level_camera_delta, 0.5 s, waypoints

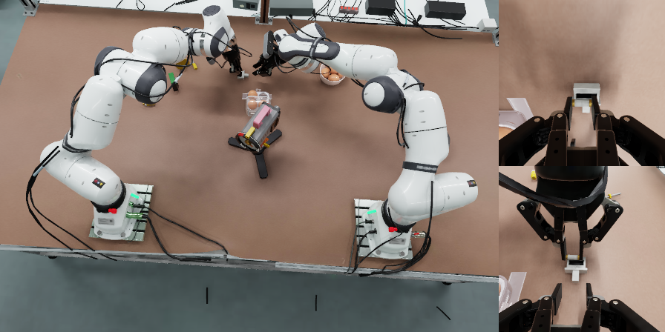R 43 1224 943, -69 72 5, 7 0 100, 36. L -32 1236 941, 27 96 -3, 8 1 100, 27. Camera 1276, 1 93 36, 100 -1 0

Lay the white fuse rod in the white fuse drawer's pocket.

R500500500500501500501 L503510506502500500473
